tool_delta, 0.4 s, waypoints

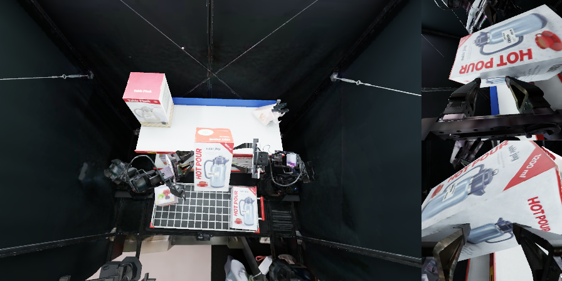R 103 661 228, -92 34 17, 3 -38 92, 55. L -64 660 219, 84 19 51, -3 95 -31, 55. Camera 1286, 2 91 41, 100 -2 0

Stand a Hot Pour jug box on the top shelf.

R502556521492505465500 L483469554521496531500
